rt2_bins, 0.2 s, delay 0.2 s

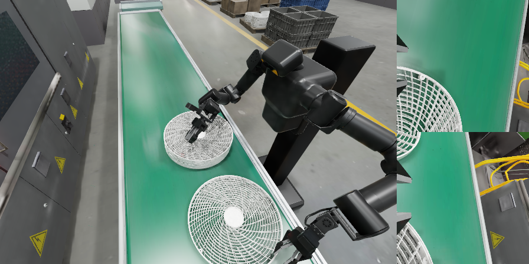R 510 -25 235, 72 37 -59, 17 -91 -37, 34. L 336 586 194, 67 17 -72, 24 -97 0, 33. Camera 655 615 973, -20 -66 -72, -95 30 0

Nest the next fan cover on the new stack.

0 117 71 118 117 129 119 174 128 128 128 128 128 128 175
